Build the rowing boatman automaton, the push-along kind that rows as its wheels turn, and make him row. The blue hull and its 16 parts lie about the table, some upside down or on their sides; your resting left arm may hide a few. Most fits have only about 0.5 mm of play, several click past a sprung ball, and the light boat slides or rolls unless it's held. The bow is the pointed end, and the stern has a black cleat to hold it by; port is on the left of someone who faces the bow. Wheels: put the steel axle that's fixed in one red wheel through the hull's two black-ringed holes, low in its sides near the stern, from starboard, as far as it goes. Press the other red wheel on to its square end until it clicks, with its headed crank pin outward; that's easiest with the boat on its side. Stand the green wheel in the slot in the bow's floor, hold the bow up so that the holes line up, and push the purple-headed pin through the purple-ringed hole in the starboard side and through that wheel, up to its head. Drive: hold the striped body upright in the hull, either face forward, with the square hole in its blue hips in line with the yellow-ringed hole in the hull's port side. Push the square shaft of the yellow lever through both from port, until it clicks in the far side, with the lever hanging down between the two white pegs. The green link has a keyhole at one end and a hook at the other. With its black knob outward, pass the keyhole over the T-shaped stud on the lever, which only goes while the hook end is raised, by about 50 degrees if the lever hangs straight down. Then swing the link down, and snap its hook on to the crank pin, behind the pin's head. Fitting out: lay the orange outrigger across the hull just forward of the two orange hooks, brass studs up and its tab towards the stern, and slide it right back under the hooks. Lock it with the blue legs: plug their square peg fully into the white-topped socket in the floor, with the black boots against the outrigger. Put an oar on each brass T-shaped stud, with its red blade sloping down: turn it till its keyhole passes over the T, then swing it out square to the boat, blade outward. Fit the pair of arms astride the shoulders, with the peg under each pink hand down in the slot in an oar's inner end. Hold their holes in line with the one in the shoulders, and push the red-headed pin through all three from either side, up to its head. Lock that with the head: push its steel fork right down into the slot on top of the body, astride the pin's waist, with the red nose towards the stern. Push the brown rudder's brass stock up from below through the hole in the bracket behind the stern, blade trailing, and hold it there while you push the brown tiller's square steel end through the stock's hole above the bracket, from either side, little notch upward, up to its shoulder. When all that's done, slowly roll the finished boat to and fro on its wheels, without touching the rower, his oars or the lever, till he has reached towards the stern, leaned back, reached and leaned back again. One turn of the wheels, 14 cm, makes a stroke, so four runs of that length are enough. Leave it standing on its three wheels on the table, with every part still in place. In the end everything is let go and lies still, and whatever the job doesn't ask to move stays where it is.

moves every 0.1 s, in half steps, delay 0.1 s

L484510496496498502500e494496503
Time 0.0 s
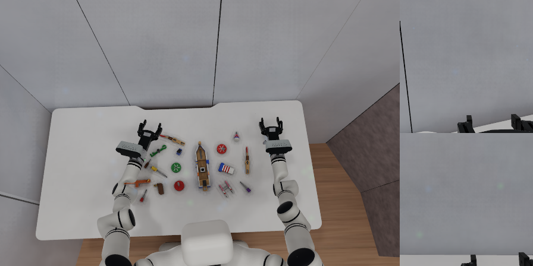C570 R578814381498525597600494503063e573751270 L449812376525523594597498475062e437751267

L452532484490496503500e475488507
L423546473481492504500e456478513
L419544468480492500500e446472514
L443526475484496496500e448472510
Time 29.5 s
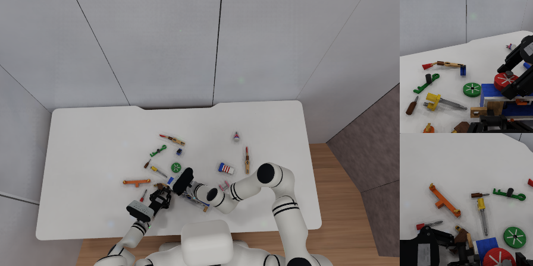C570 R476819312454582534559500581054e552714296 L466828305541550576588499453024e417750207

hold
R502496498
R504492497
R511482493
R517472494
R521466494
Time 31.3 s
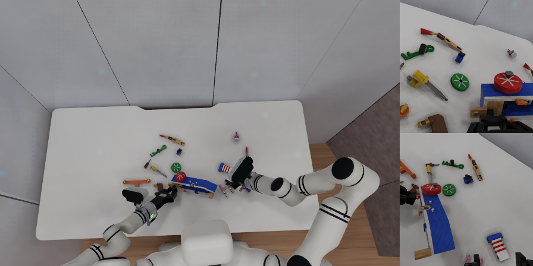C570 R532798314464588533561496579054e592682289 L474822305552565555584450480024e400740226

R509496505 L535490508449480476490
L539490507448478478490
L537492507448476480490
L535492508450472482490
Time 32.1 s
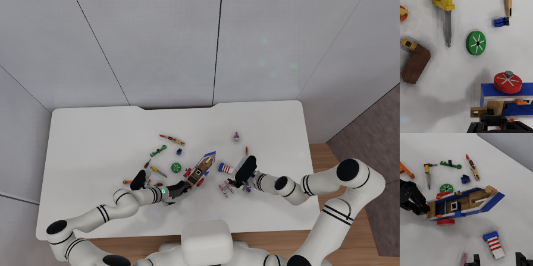C570 R534797315464587533561495579054e594681288 L489819306559577524554440559024e401735255

L542494505461460493490
L541492507464458494490
L542492505466454494490
L542492503470452496490
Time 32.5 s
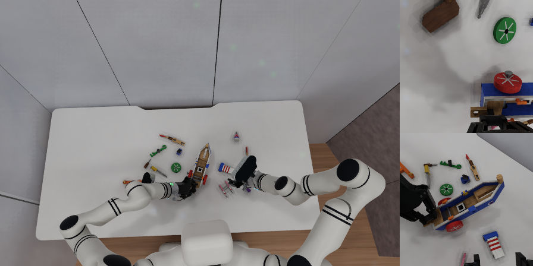C570 R534797315464587533562495579054e594681288 L496818307556581519525461589024e409741259

L544490503472452497490
L546490503472450497490
L544492503474448497490
L546490503478446495490
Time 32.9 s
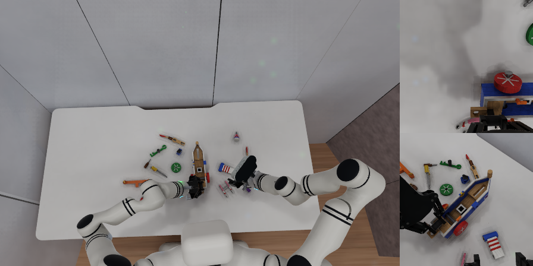C570 R534797315464587533562495579054e594681288 L505817308548585522481485597024e421749260

L544490503481444494490
L538494501485454494490e552518504
L532500500486462496490e539506511
L516508504494480499490
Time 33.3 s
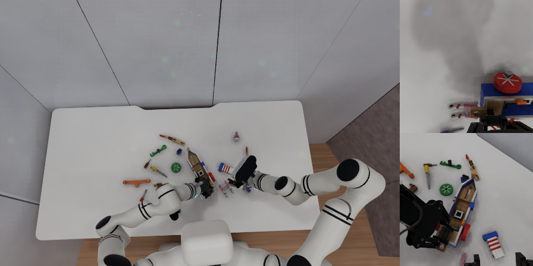C570 R534797315464587533562495579054e594681288 L511816308543586527449498586024e430753260

L510512501
L500514500
L498510500e490488517
L500504502e490486519
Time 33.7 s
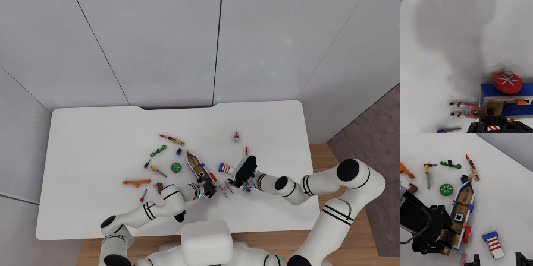C570 R534797315464587533562495579054e594681288 L513818308542586528444500583024e433754260

L495502505
L496502503
L496502503
L496500503
hold
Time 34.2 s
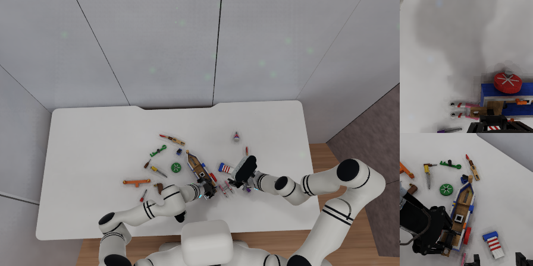C570 R534797315464587533562495579054e594681288 L513818308542586528445500583024e432753262

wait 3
L500504500
L502510500
L502512498
L502510498e494490513
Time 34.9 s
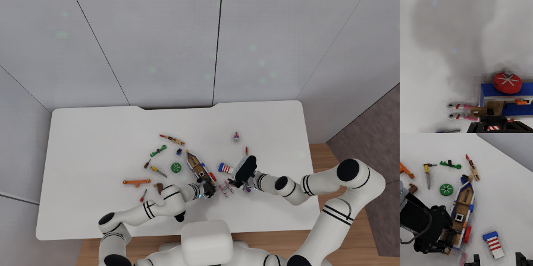C570 R534797315464587533562495579054e594681288 L513819309541586528444499583024e432752263

L500504504e491484521
L491502511
L491502509
L493502505
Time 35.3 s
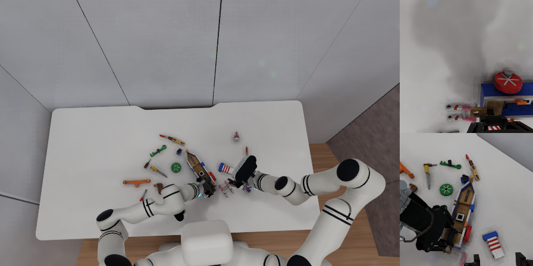C570 R534797315464587533562495579054e594681288 L512820310542586528445499583024e430751265

L491502509
L493502509e494488515
L495500505496500500490e492484519
L496498502492500497490
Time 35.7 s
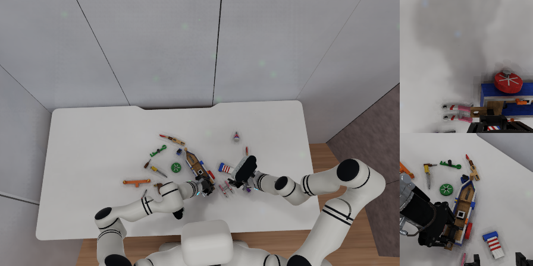C570 R534797315464587533562495579054e594681288 L511820311542586527445501583024e429749267

L496498503491500495490
L495498505491500495490
L496500503494498497490
hold
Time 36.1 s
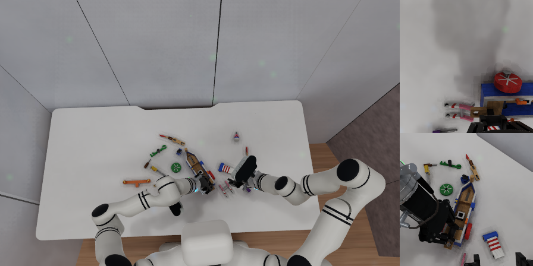C570 R534797315464587533562495579054e594681288 L511820312545586523445506583024e427747268

hold
hold
R500500500500500500464 L500500500500500500514
R500500500500500500464 L500500500500500500512
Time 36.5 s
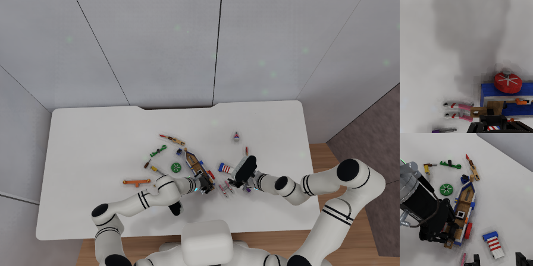C570 R534797315464587533562495579048e594681288 L511819312545586523445507583025e427747269

R500500500500500500476 L500500500500500500509
R500500500500500500493
hold
hold
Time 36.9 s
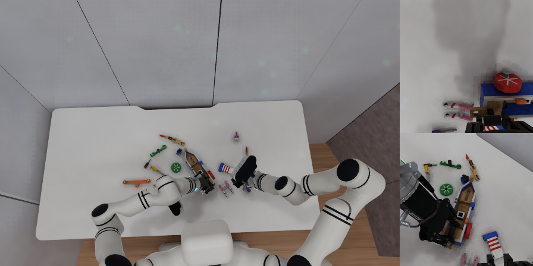C570 R534797315464587533562495579018e594681288 L511819312545586523445507583034e427747269

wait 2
R494498501495508509500 L498496498
R488498501488516519500 L496492498
R481498504472530535500 L491484495
R471496507458542549500 L485478494
